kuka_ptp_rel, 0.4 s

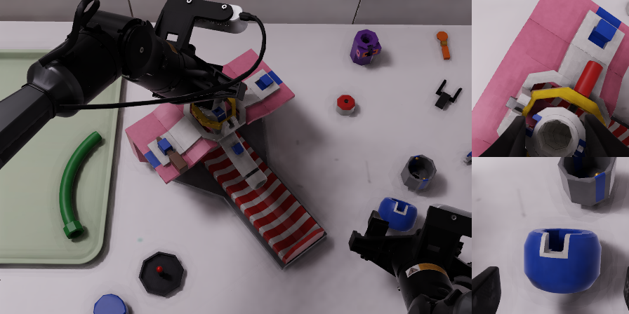R joints 45 98 -10 56 -43 2, 251 -220 49, 73 -3 -69, -20 -96 -17, 74. L joints -28 110 -85 -13 44 -2, 401 52 167, 30 -34 -89, -35 -91 23, 34. Camera -28 -8 864, 43 2 -90, 2 -100 -1

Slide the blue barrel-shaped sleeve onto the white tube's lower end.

R: PTP_REL {A1 -4.10, A2 5.08, A3 -1.41, A4 -7.07, A5 -1.94, A6 4.25}
R: GRIP(75.3)
L: GRIP(23.4)
